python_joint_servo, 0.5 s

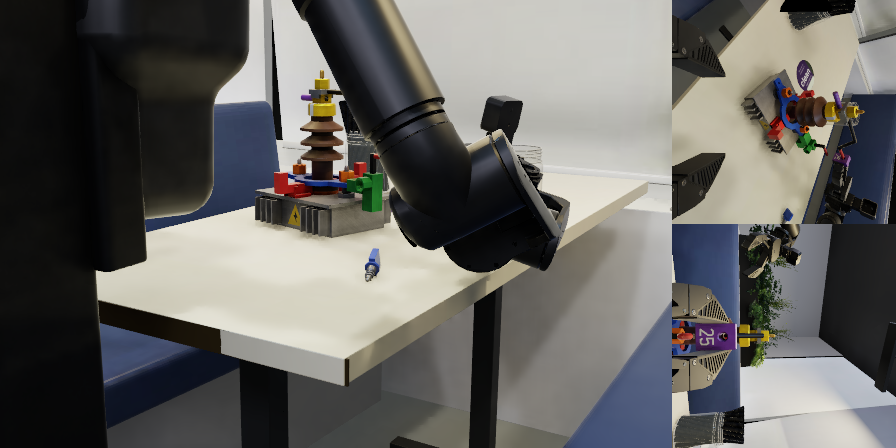R joints 0 -32 12 -92 -47 -18 66, 435 -104 176, 27 92 27, 96 -28 1, 30. L joints -98 126 -98 -139 59 26 -46, 312 301 202, 47 -63 -61, -81 -59 0, 84. Camera -680 -699 297, 83 53 -21, 54 -84 0
right.servo_j([0.008, -0.559, 0.216, -1.600, -0.812, -0.311, 1.147])
right.gripper.move(0.030)
left.servo_j([-1.711, 2.197, -1.713, -2.421, 1.024, 0.456, -0.797])
left.gripper.move(0.084)

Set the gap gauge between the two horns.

right.servo_j([-0.005, -0.544, 0.231, -1.600, -0.794, -0.306, 1.129])
right.gripper.move(0.018)
left.gripper.move(0.085)
